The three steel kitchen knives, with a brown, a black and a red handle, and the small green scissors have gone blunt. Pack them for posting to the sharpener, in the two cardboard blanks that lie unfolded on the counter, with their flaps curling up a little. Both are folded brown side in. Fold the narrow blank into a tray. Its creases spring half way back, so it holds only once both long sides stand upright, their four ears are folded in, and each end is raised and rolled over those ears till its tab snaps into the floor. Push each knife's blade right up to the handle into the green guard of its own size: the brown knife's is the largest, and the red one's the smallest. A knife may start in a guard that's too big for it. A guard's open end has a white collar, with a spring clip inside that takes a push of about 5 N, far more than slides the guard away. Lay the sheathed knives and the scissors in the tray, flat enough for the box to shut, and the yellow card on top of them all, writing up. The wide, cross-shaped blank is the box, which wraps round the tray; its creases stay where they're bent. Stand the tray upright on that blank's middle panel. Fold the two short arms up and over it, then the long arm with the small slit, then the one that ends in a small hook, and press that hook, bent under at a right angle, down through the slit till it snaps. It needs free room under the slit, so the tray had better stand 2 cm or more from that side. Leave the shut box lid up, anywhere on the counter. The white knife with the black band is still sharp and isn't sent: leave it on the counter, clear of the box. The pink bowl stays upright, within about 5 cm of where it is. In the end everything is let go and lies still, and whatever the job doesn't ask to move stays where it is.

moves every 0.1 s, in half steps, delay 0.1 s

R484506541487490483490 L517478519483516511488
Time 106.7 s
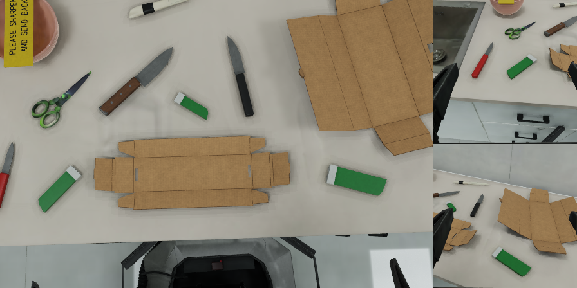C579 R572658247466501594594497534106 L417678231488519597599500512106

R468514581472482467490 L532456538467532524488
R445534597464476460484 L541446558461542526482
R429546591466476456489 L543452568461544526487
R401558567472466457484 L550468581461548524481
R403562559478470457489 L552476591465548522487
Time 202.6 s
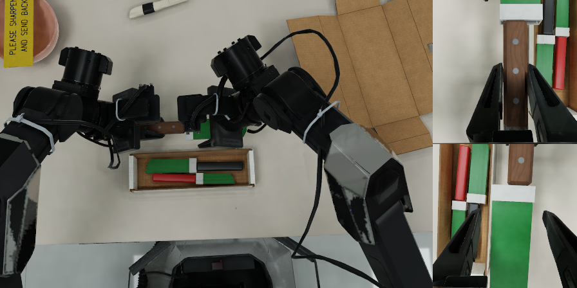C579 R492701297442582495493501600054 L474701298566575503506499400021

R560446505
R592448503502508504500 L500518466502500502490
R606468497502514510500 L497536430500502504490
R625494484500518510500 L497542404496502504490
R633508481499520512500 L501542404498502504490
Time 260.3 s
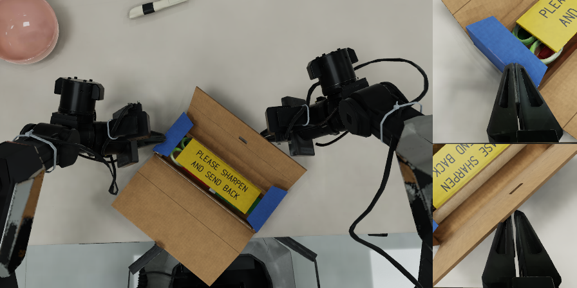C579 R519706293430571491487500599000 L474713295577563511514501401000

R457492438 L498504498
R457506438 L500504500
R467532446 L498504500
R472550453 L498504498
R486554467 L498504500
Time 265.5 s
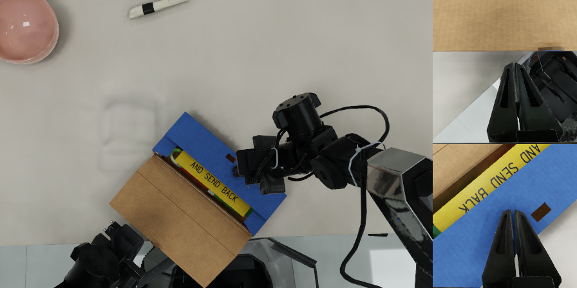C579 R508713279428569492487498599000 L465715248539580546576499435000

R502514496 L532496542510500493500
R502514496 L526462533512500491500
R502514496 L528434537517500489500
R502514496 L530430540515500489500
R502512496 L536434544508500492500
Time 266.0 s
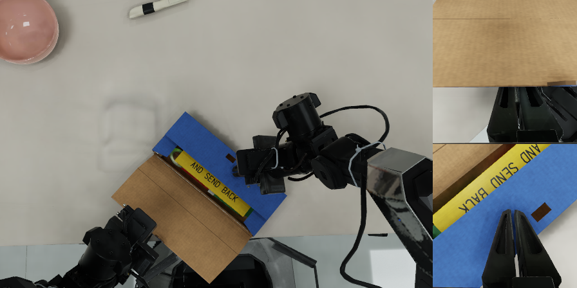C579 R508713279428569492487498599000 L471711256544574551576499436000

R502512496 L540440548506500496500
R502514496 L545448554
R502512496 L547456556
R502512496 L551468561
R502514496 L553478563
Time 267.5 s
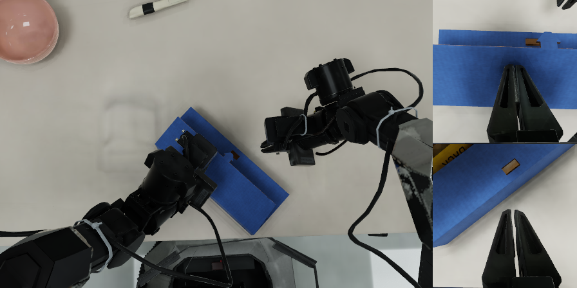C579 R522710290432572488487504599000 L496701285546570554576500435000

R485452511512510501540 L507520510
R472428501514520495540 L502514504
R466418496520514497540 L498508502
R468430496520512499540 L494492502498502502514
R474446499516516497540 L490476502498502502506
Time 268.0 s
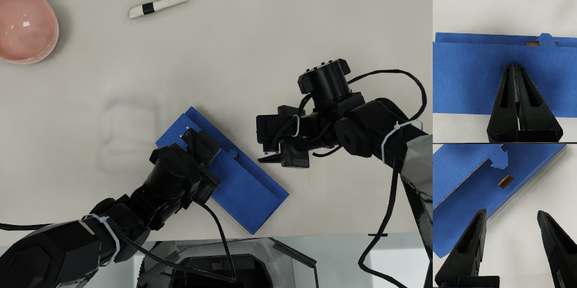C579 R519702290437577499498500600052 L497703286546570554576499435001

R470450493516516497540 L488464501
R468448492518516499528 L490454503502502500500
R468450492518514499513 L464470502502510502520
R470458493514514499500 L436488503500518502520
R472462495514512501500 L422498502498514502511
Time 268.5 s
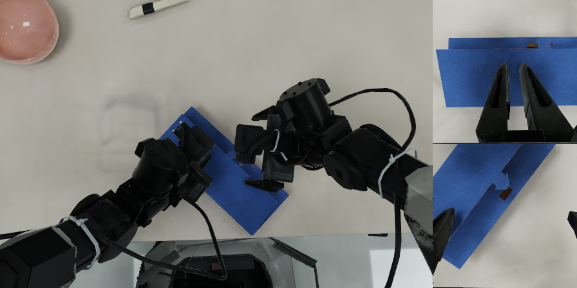C579 R514698287446583514514493599103 L493696286550570551571500430016

R472462495514512501500 L422504500498512504522
R470464493514514501500 L422504498498516504521
R468462492516516501500 L418506500498516502511
R474466497512510503500 L444506503498508502500
R474468497512508505500 L446506501498508502522
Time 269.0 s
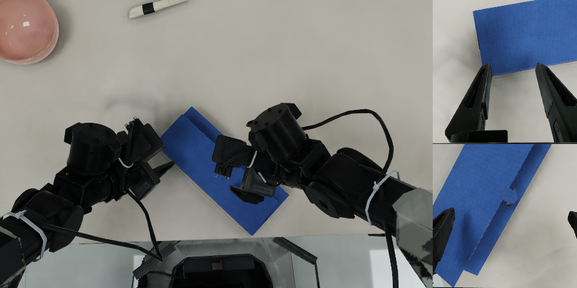C579 R509696283456586526525484595104 L475696286556571542560500420042

R474468499514514503500 L438504497500516500522
R466468490516516503500 L418502502500514502512
R472470495512508505500 L444502501500506502500
R474472497510506506500 L448502503500508500521
R478476501512514503500 L438500499500518500521
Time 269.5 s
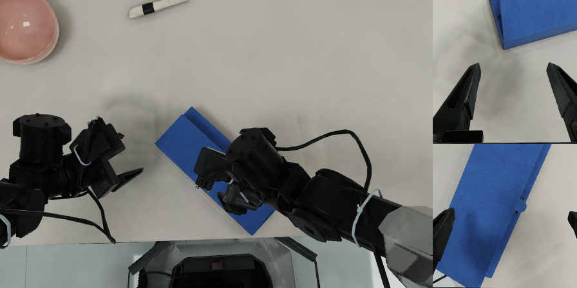C579 R506694281463585537535476591104 L461697285561572534550499413068

R470478493512514503500 L418504504498514500511
R474478495508506504500 L446506505498506500500
R474482497508508504500 L454508504498504500522
R472484497512516503500 L452504500500512500522
R465490488512516503500 L440506503498510500512
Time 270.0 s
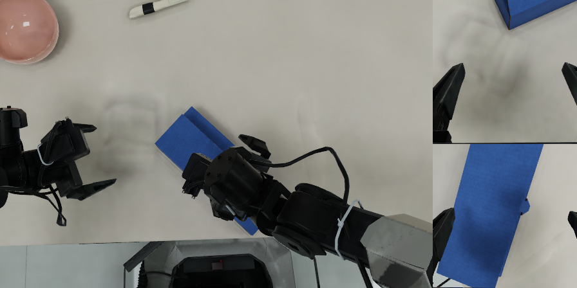C579 R503694279473584546544468584104 L448696285565571527538501407099

R465490488512512503500 L446506503498510500500
R472488495508508504500 L460506502498506500500
R474492497508508504500 L480504503
R476496499510510504500 L494502502
R474500495508508506500
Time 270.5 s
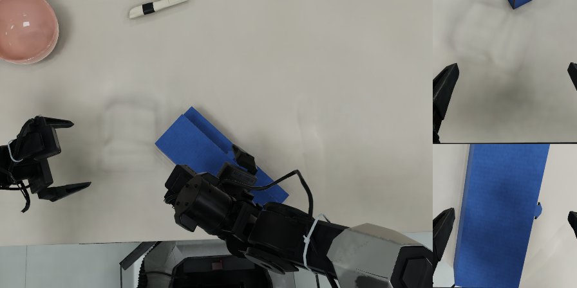C579 R499697276482582555551460576104 L439696285567571523533500405105

R478498497506506506500
R480494501506506506500
R480494501506506506500
R480492499506506508500
R480494499506506508500
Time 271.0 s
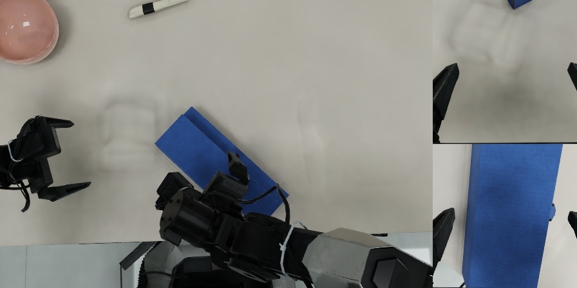C579 R497700274487580559554456571104 L439697285567571523532500405105

R482488503504504508500
R484486503502502508500
R486480505502502510500
R488480505502500510500
R488480507502500508500
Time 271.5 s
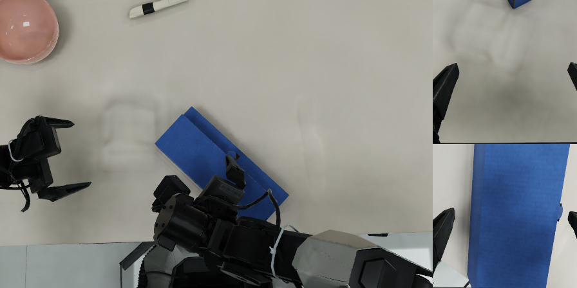C579 R496702274489579560556455570104 L439697285567571523532500405105

R488480507502500508500
R492484506502500508500
R496492502
R498492502
R500496502
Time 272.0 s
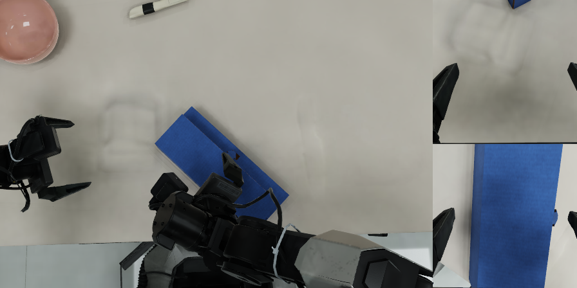C579 R495699274486578561558456569104 L439697285567571523532500405105

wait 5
R509520510506508496500
R519540521510514491500
R523548519506510490500
R517550513500502494500
R515540511
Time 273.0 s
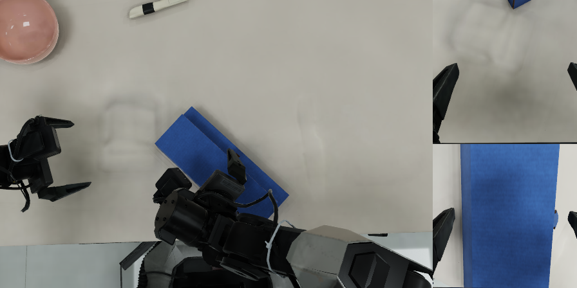C579 R497704278491575565560452564104 L439697285567571523532500405105

R515536511
R510526504498500496483
R506516500498500496483
R502508498500500498491
R502506498
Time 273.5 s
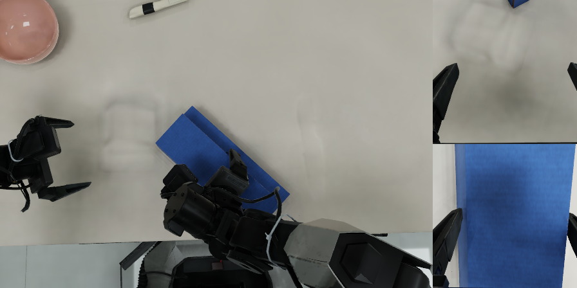C579 R499709280491576565560452564089 L439697285567571523532500405105

R502506498
R502506500
R502506500
R502506500
R502506500500500498515
R502506498498500498515
R500502500498500500508
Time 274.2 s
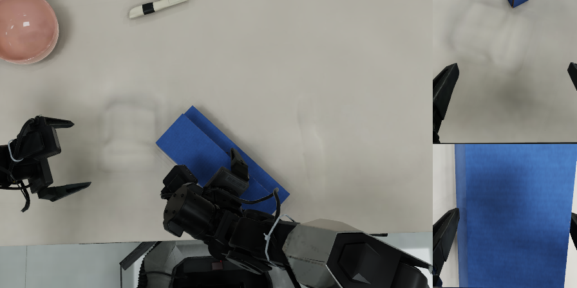C579 R499710280492575565560451564099 L439697285567571523532500405105

R498494502
R498494502
R498496500
R490476492
R483456483
R481448485498498508490
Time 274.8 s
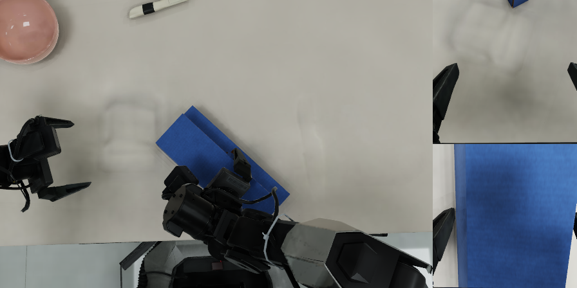C579 R500709278494577564559451564103 L439697285567571523532500405105

R486450493493498514490
R502464506487500519471
R507470514483502523476
R515474519481502523464
R515474519479502523475
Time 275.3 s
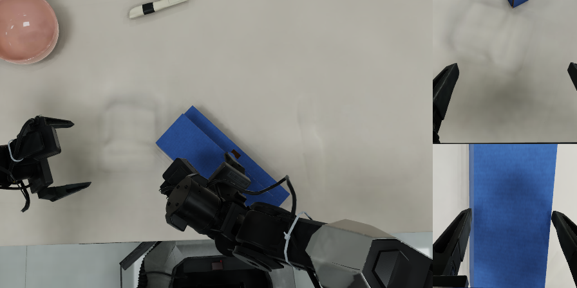C579 R497701278482581555564467569066 L439697285567571523532500405105

R519476519477502521464
R519476519477502521475
R517474521479502521464
R515474521479502521475
R511482515487502513490
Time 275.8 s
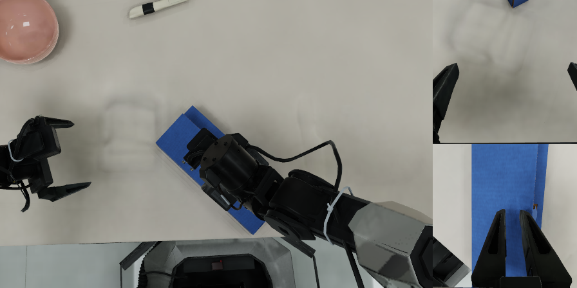C579 R501697281467587536567495574005 L439697285567571523532500405105

R505490510498502504500
R500494500
R498496498
hold
R498496498
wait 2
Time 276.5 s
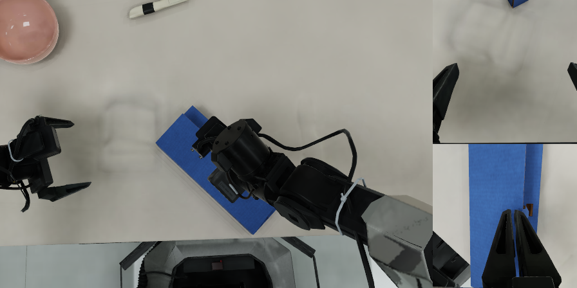C579 R503695283464587534568500573000 L439697285567571523532500405105

hold
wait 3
R498522502
R496546504
R502552506
R512554507
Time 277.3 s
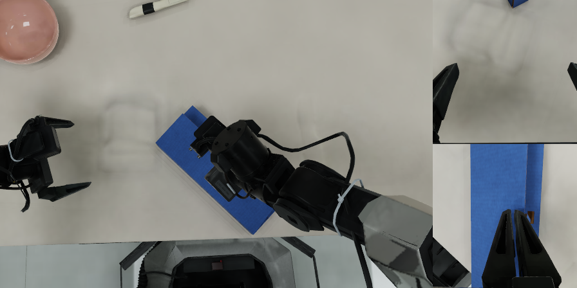C579 R501697284462585536568500573000 L439697285567571523532500405105

R513544511
R515540511
R516546509
R516546507
R512536503
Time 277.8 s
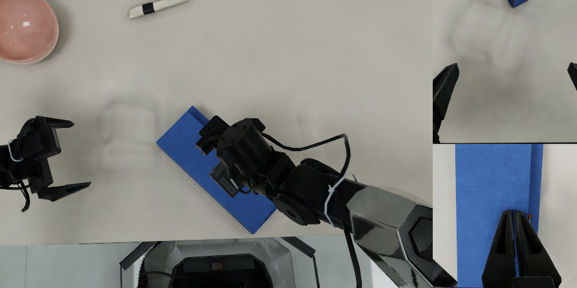C579 R503705286462585536568500573000 L439697285567571523532500405105

R510534500
R508534498
R508536498
R508530498
R508530496
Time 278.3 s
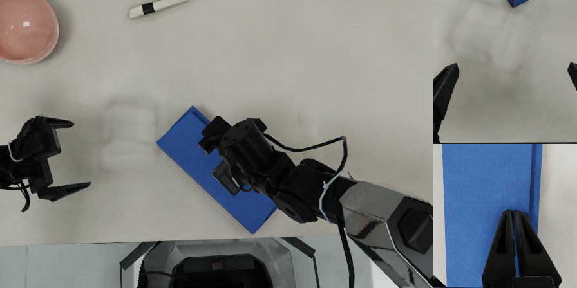C579 R503709287462585536568500573000 L439697285567571523532500405105

R506530496
R506534496
R506528494
R506522494
R508522494494500496500
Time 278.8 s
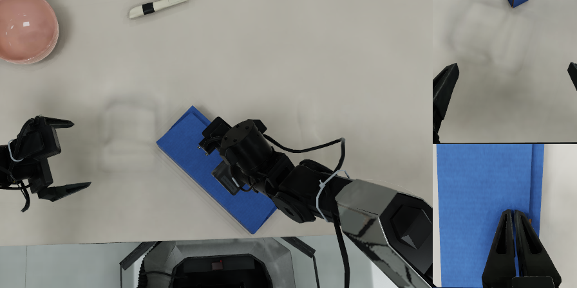C579 R503711288461585537568500573000 L439697285567571523532500405105

R508522494494500496500
R508522494494500496500
R508520494496500496500
R508518494
R504510496
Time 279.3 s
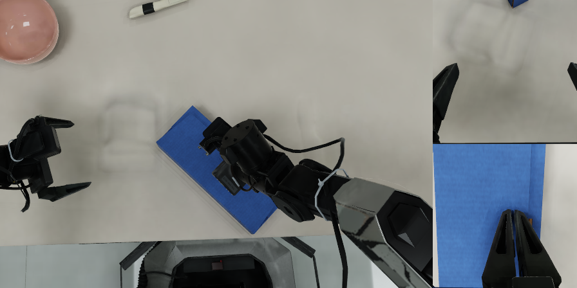C579 R504713288462585536568500573000 L439697285567571523532500405105

R504510496
R504510496
R504510496
R504510496
R504510496
R504510496
R504510496
R504510494
R504510496
R506480496
R506450496
R530434501500490502516
R545424516507482512516
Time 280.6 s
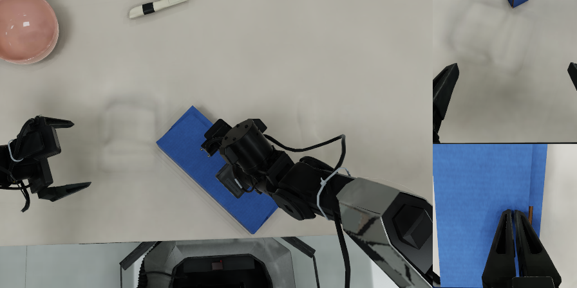C579 R506712285465589530566501575002 L439697285567571523532500405105

R585428530511474523540
R615446530511464525531
R637458533513466523540
R635460533517468523533
R635462533517468523540
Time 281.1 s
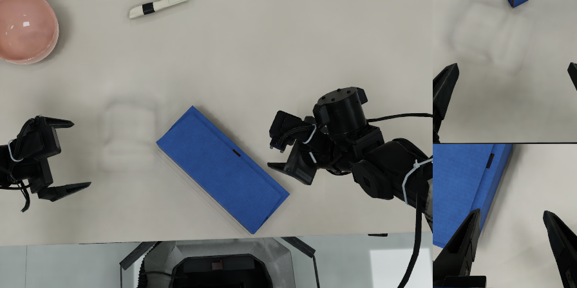C579 R530702289442580518537505593063 L439697285567571523532500405105

R635464533517468523536
R583470530513486515521
R531484524506504504507
R496484510508500500500
R496484508508498500500
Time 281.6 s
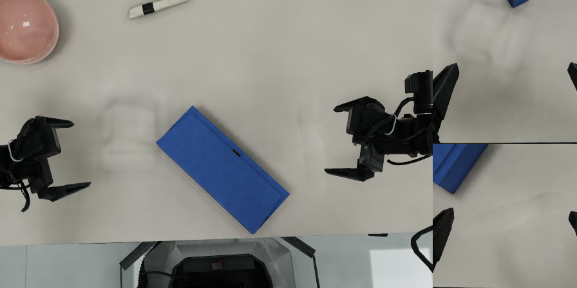C579 R551699292431571512520503598105 L439697285567571523532500405105

R496484508508498500500
R496484510508500500500
R496488506506500500500
R498490504
R500494502
hold
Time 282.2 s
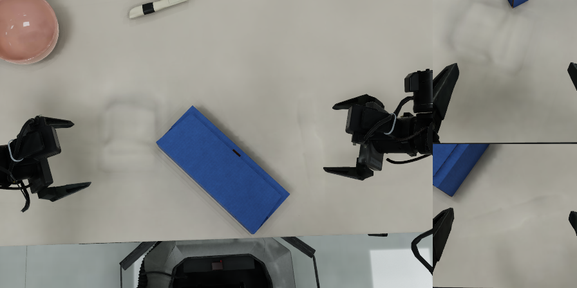C579 R550698292430571513520501598105 L439697285567571523532500405105

hold
hold
hold
hold
hold
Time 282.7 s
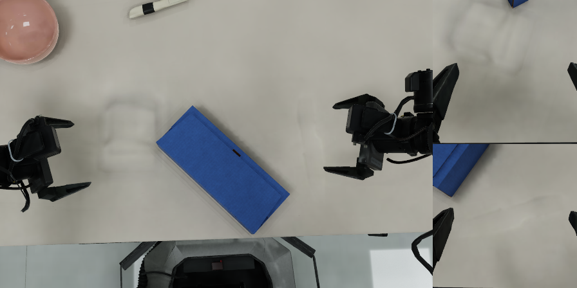C579 R550698293430571513520501598105 L439697285567571523532500405105

hold
hold
hold
hold
hold
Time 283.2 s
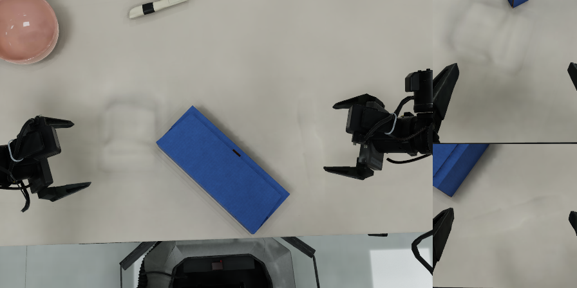C579 R550698293430571513520501598105 L439697285567571523532500405105

hold
hold
hold
hold
hold
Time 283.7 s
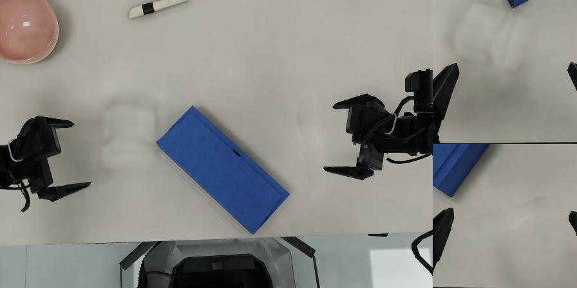C579 R550698293430571513520501598105 L439697285567571523532500405105

done
